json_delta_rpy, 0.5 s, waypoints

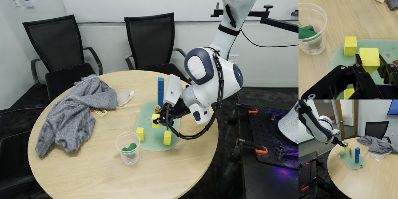R 528 82 130, 71 -3 -71, 5 -100 8, 29. Camera 405 574 651, 23 -73 -64, -96 -27 -3

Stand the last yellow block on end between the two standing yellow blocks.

{"arm": {"position": {"x": 8.5, "y": 18.2, "z": -10.7}, "rotation": {"roll": 1.9, "pitch": -0.4, "yaw": 2.4}, "grip": 0.00}}
